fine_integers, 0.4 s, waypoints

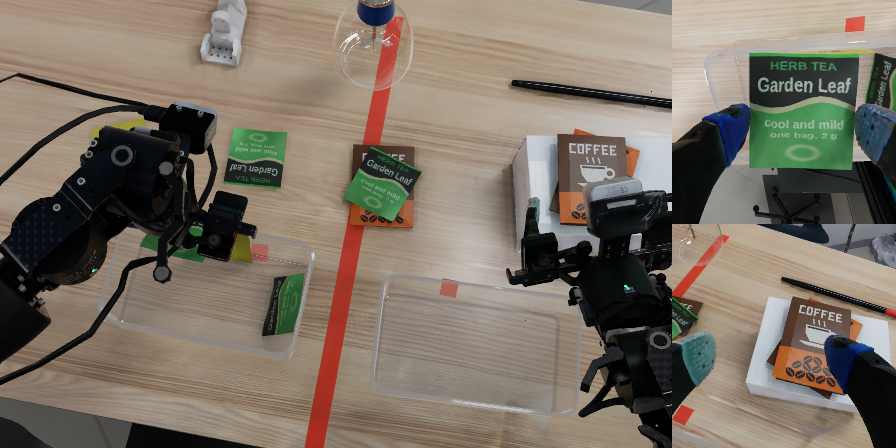R 357 -207 162, 84 26 -48, 33 -94 8, 69. L 270 161 125, 8 0 -100, -8 -100 -1, 64. Camera 53 -32 911, 30 6 -95, 18 -98 0
35700,-20706,16240,-25610,-5053,-15487,6894,27003,16057,12473,-31304,1309,-1294,6434

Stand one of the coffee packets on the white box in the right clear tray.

39125,-24850,12698,-24907,-1949,-17531,6874,25116,13850,12670,-31250,2699,994,5883
